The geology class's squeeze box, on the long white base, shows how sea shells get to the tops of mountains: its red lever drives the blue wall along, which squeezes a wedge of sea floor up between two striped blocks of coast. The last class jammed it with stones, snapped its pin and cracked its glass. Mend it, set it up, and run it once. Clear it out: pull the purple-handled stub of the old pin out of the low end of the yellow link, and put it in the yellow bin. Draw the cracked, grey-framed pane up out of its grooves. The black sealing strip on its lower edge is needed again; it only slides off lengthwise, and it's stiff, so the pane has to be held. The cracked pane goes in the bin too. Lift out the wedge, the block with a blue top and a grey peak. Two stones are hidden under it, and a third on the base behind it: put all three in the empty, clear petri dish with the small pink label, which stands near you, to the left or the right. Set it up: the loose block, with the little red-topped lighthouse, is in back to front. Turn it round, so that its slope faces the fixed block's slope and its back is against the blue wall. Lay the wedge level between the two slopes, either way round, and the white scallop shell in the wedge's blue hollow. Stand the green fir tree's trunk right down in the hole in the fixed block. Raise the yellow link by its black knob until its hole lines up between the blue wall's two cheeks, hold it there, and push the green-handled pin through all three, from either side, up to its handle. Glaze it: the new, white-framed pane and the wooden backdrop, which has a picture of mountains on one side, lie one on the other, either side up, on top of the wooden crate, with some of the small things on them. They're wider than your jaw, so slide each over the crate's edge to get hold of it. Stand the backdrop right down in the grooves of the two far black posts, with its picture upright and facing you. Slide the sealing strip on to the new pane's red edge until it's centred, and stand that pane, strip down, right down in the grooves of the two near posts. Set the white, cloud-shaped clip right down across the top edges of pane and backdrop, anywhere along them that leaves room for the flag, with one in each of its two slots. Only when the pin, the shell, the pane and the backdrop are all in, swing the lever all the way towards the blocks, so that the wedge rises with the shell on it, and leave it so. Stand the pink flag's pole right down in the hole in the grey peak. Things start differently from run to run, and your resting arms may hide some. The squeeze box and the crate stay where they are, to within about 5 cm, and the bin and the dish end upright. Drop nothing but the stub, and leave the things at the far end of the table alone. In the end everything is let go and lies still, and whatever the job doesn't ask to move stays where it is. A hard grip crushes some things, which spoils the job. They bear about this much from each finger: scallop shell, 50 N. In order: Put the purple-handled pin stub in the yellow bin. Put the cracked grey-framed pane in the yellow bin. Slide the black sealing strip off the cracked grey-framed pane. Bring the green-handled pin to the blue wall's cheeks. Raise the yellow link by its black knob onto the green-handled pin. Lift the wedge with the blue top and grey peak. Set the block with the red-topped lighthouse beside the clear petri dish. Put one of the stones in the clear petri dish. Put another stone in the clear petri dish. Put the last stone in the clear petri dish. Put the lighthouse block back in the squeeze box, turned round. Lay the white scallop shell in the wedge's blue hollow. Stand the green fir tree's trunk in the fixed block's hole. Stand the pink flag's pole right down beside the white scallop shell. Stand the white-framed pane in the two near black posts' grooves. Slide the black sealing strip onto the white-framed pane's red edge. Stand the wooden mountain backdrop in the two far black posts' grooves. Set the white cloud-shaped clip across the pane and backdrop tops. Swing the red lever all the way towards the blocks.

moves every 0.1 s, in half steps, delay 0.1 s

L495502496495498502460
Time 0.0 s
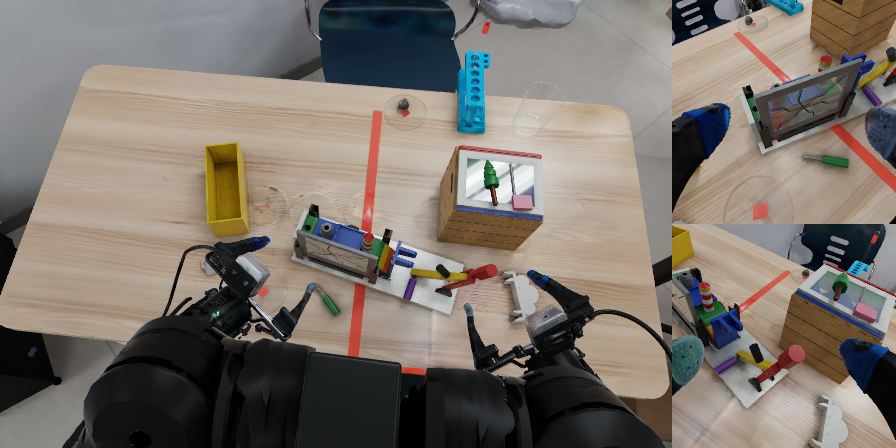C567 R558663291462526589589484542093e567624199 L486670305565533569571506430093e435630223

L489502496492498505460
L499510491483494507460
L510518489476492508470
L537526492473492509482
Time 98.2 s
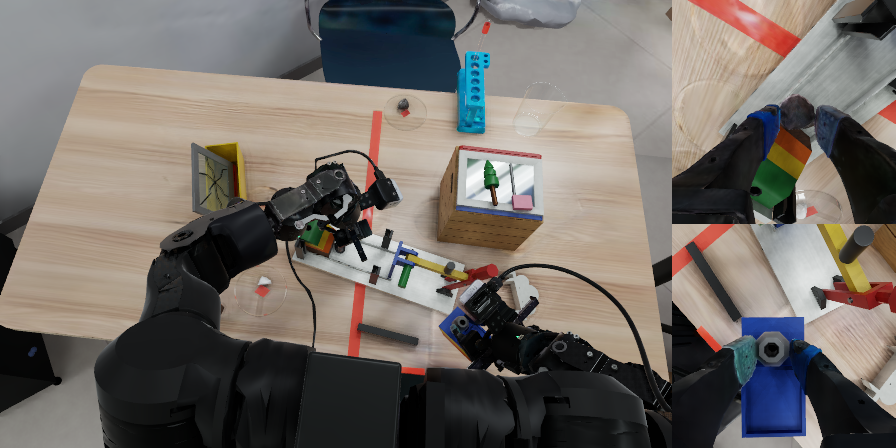C567 R549688284461582541573500569022e600609237 L509701327516598508538502407024e459637291

L475482453501490498490
L471480445501486498490
L465484443500488500490
L460488452501486498490
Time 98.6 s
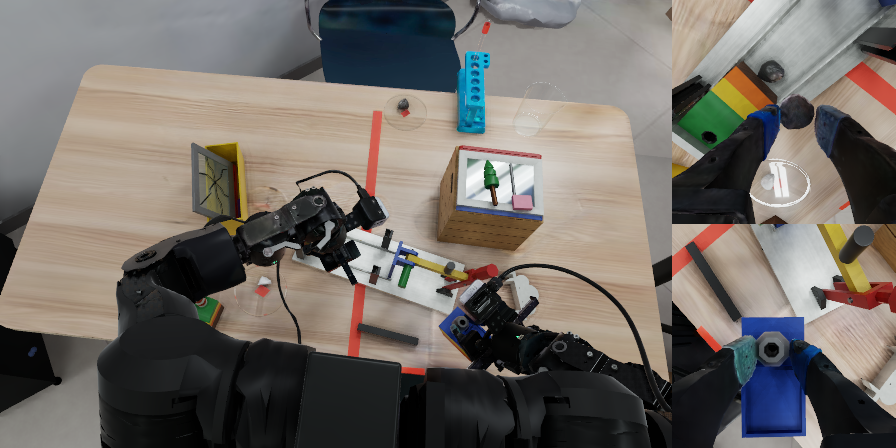C567 R549688284461582541573500569022e600609237 L503698316516598509546501411024e448638285

L447494457501484498490
L451496470501486498490
L450502480501486498490
L441506487503484499490
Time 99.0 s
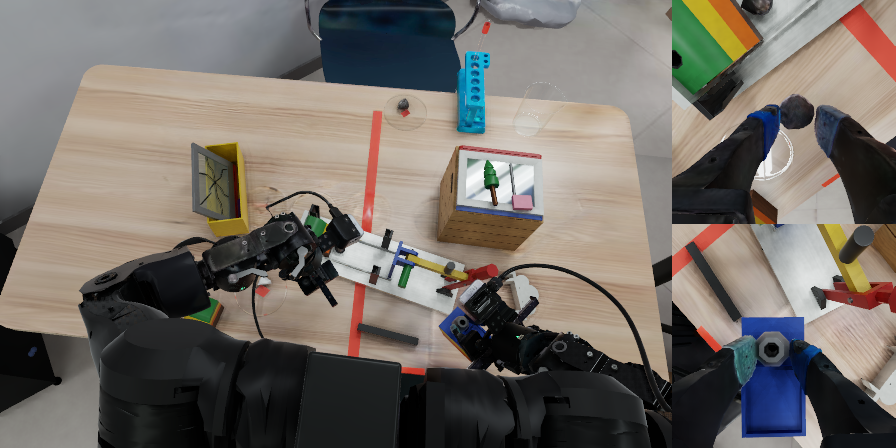C567 R549688284461582541573500569022e600609237 L493698308516598510555500416024e438636278

L431510486501484503490
L435510487500484500490
L433510491500482500490
L429510491501482503490
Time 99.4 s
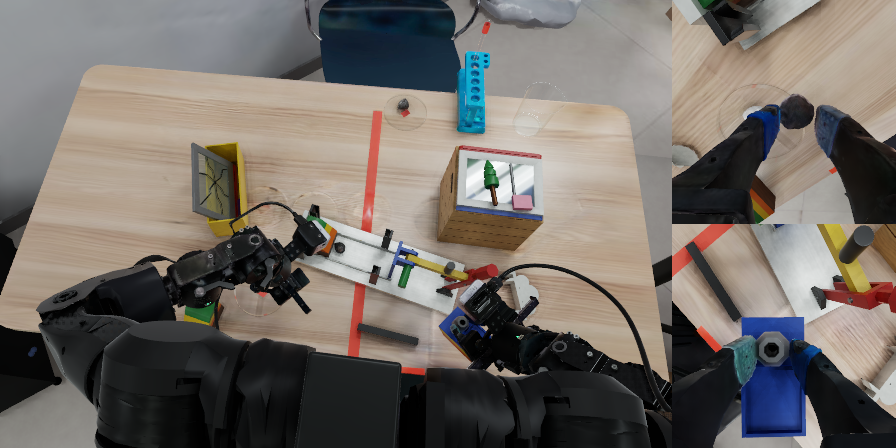C567 R549688284461582541573500569022e600609237 L480700305514598512564500423024e430632271

L437516492502486501490
L447518494500488500490
L455518494499490502490
L468510499499494502490
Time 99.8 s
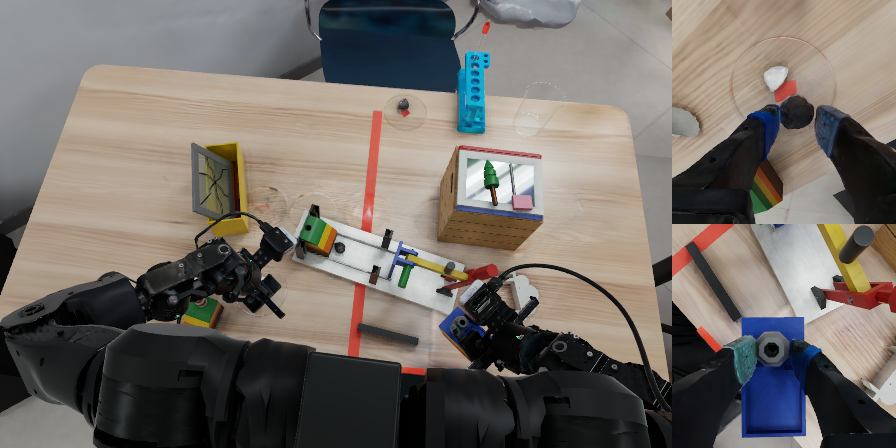C567 R549688284461582541573500569022e600609237 L469704303513598513571500429024e425628267

L483514500
L489518502502496501490
L492520499
L496516499
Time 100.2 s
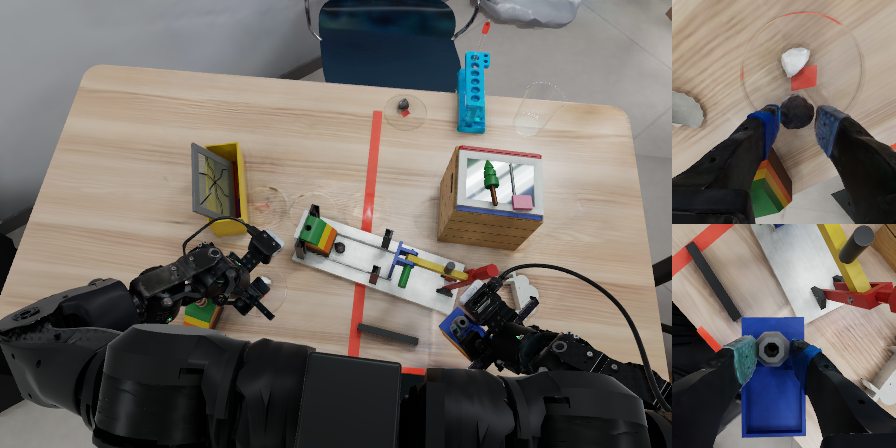C567 R549688284461582541573500569022e600609237 L465707303511598514573501432024e424628266

L497514501
L499508502
L502508501
L504510501
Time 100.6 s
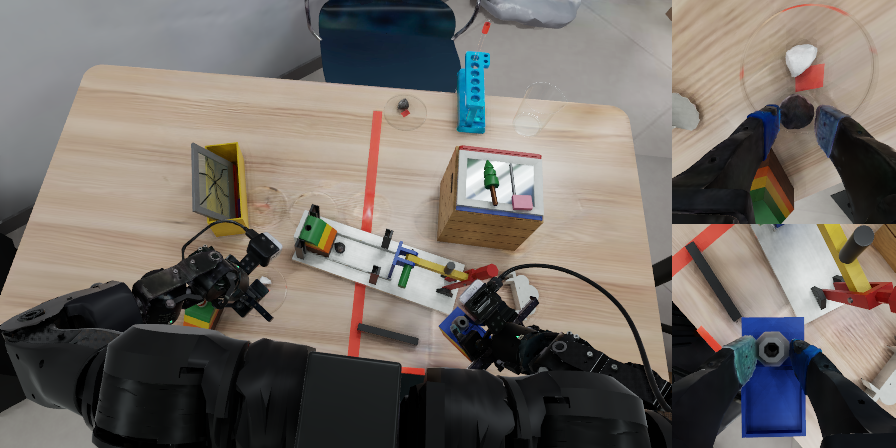C567 R549688284461582541573500569022e600609237 L464710303511598514574502432024e425629266

L503512499
L502508501e505510493
L502502501e503508492
hold
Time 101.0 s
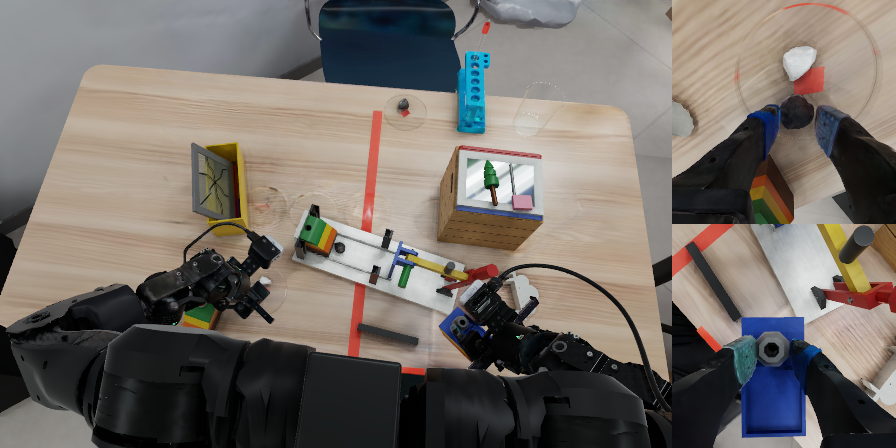C567 R549688284461582541573500569022e600609237 L464712303511598514573501432024e426630265

hold
hold
L502500501500500500514
L502498501500500500511
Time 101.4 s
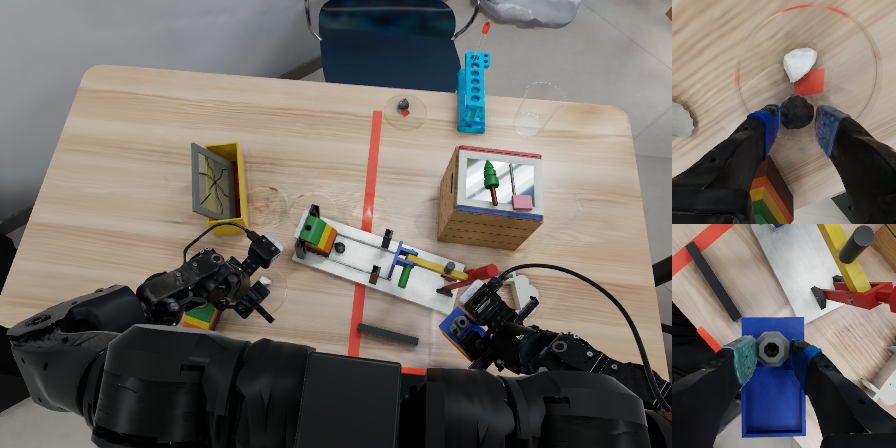C567 R549688284461582541573500569022e600609237 L464712303511598514573501432025e426630265

L502498501500500500508
hold
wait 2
L497486501
L496474501
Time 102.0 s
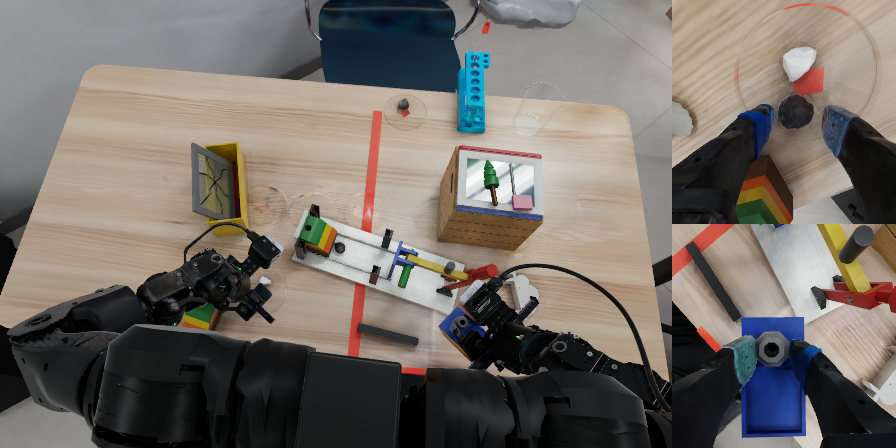C567 R549688284461582541573500569022e600609237 L464712303511598514573501432034e425630265

L501454503501502498500
L503442503502506501500
L528438510503518499493
L551438517501526496493
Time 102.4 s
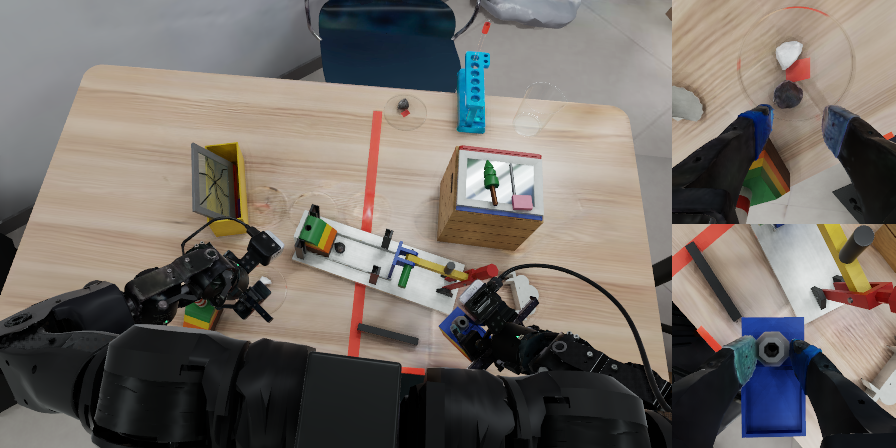C567 R549688284461582541573500569022e600609237 L465703302512599512570500429033e423627265

L563446525503532497500
L566456528505532498500
L550470520503524497500
L548480521504526501500
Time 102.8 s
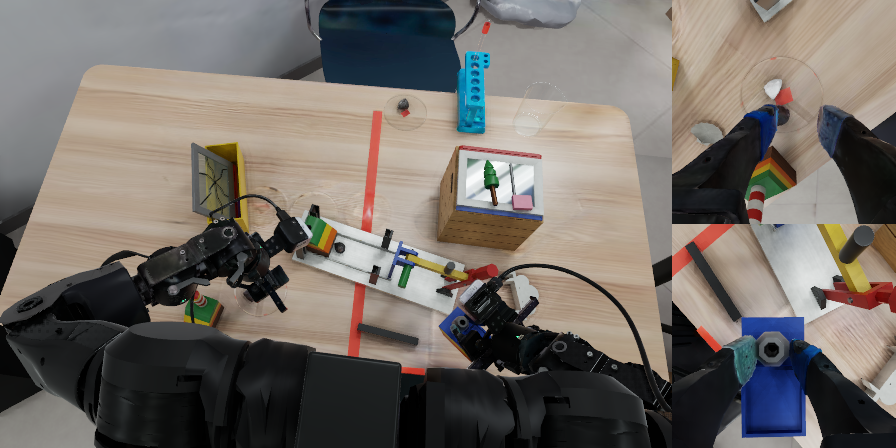C567 R549688284461582541573500569022e600609237 L476694306515598511555501417028e426628270

L552486525505532504500
L565490532508536503500
L556496533508534507500
L556504533507534509500
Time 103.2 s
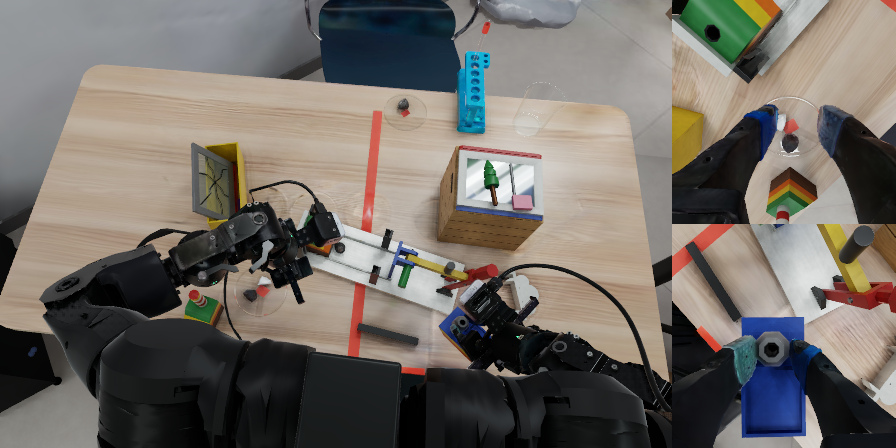C567 R549688284461582541573500569022e600609237 L487691311515598511534505406028e433632277

L554510534509534510500
L549518535511530510500
L540522530511526510500
L530520522507520509500
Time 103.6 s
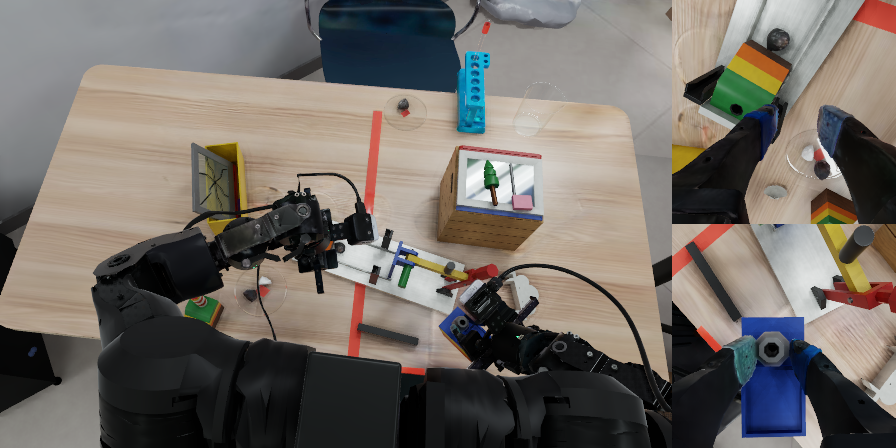C567 R549688284461582541573500569022e600609237 L497694317511598515512514402028e444636284

L524516517506516506500
L522512516506514506500
L519510513504512506500
L515508512503510503500
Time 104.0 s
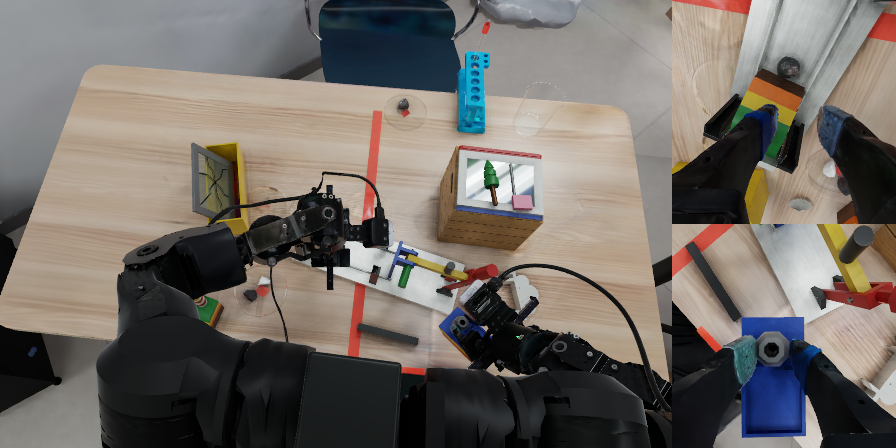C567 R549688284461582541573500569022e600609237 L502697320508598518500518402028e450637287

L511508510503508503500
L508506507504506501500
L510504508504506501500
L509506510503508503500
